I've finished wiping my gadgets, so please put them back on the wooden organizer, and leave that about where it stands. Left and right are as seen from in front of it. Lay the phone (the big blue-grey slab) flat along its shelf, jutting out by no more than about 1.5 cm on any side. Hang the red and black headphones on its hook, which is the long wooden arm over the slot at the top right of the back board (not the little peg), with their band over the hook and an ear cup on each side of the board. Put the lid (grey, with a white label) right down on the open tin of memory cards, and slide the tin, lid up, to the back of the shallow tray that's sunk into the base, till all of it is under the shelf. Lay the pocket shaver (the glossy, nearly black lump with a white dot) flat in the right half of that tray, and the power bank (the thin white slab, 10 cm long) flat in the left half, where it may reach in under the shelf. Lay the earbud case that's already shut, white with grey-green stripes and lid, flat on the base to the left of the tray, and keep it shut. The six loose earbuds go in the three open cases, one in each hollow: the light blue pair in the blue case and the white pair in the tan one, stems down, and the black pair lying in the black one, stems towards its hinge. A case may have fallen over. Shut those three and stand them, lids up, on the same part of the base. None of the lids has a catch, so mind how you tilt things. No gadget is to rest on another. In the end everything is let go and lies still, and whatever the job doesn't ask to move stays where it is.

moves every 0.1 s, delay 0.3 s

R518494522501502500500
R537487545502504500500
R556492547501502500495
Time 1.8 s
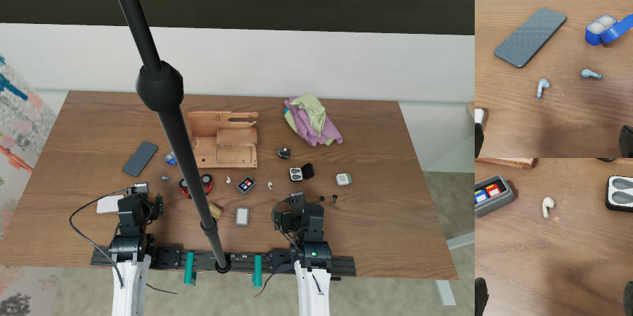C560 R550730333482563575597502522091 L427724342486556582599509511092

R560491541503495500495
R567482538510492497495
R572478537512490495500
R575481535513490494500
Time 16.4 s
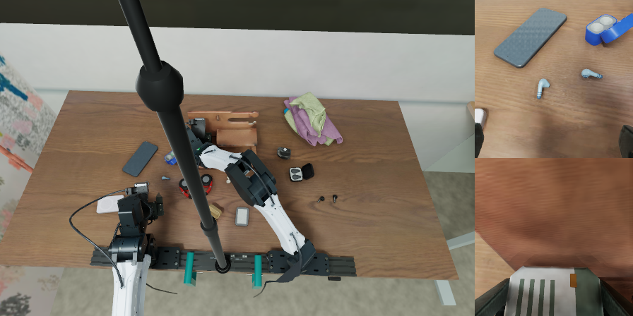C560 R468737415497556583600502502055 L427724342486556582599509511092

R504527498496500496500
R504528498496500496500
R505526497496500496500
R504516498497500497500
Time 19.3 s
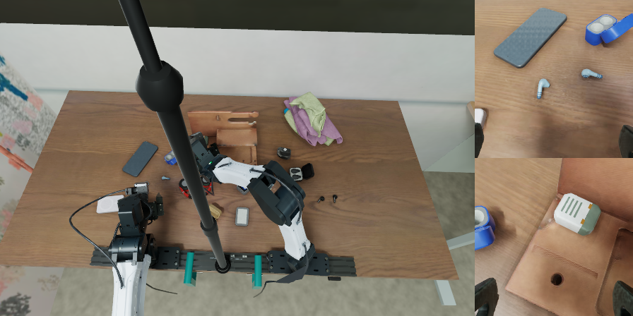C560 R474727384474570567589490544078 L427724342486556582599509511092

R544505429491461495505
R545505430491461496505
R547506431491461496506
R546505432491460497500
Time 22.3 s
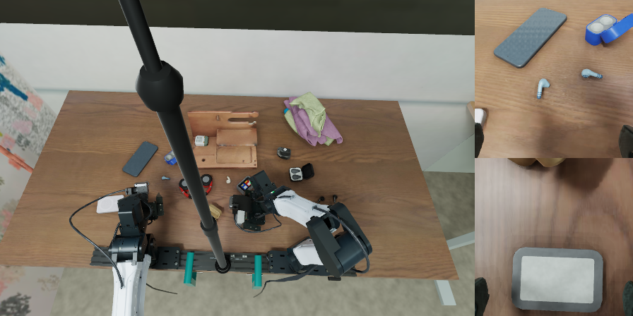C560 R512746330452588503506500600090 L427724342486556582599509511092

R499508502
R499509503
R500508503
R501505503
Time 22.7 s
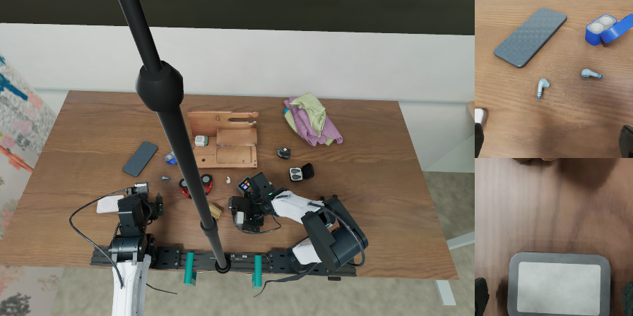C560 R512748330452588503506501600090 L427724342486556582599509511092

R501502503
R500501503
R500501504
R501501504
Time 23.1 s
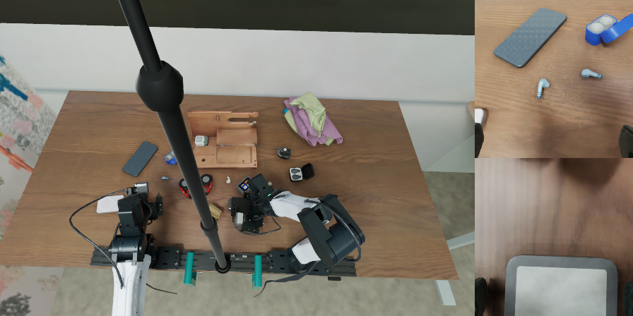C560 R511750329452588502507501600090 L427724342486556582599509511092

R501501503
R501501503
R501500502
hold
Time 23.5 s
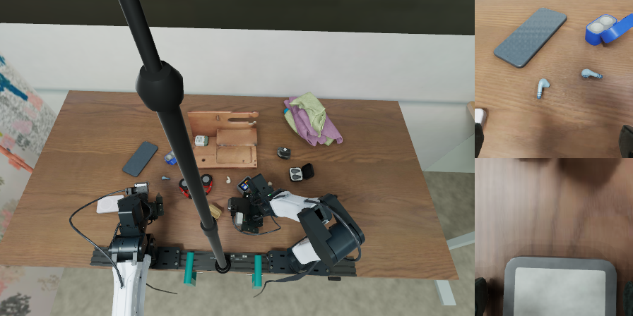C560 R511750330453588503507500600090 L427724342486556582599509511092

hold
hold
R500500500500500500495
R500500500500500500495
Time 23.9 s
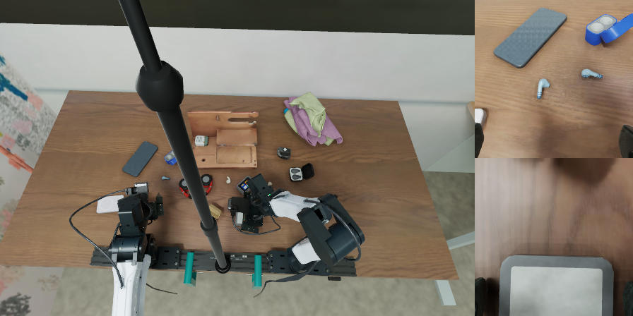C560 R512750330453588504508500600090 L427724342486556582599509511092

R500500500500500500492
R500500500500500500492
R500500500500500500492
R500499500500500500492
R499499501500500500492
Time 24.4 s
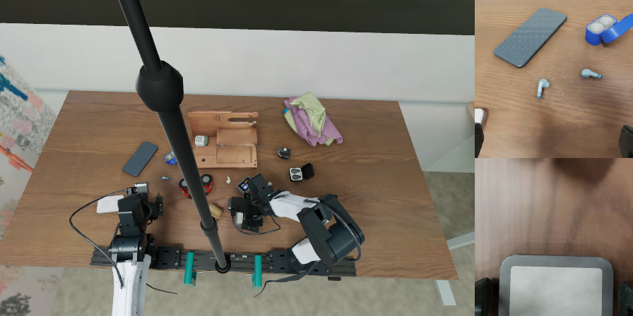C560 R512750330453588504508500600082 L427724342486556582599509511092

R499499501500500500492
R500499501500500500492
R500499501500500500492
R499500500500500500495
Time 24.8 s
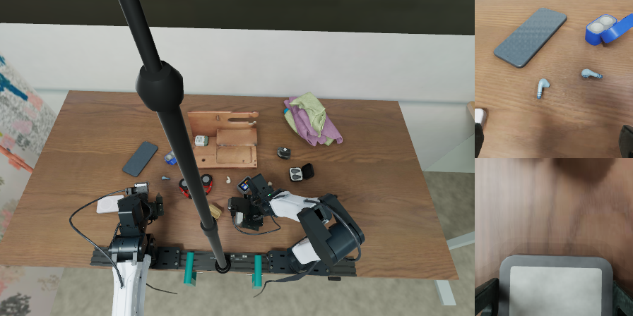C560 R512750330453588504508500600071 L427724342486556582599509511092

R499499500500500500495
R496478506503500502506
R492456512506500504500
R503455523507515506500
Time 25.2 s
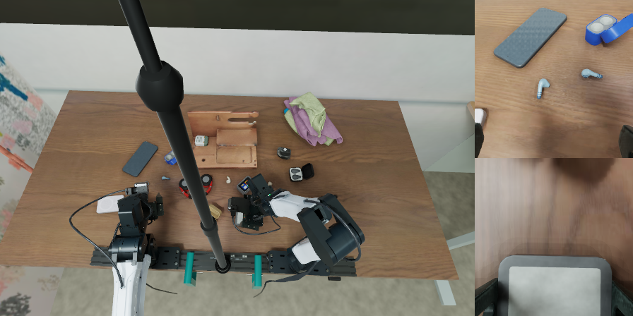C560 R512750330453588504508500600069 L427724342486556582599509511092

R515462534508529507500
R532474538504540505500
R539480542503545504500
R538483551502545504500
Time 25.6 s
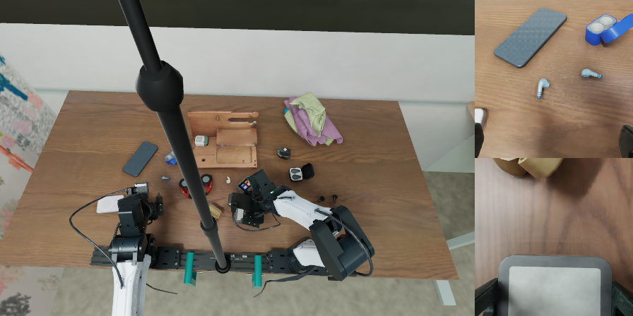C560 R512741333452587509514497599069 L427724342486556582599509511092

R534485559502544505500
R512496544500529503500
R492505525498514501500
R489506510498505500500
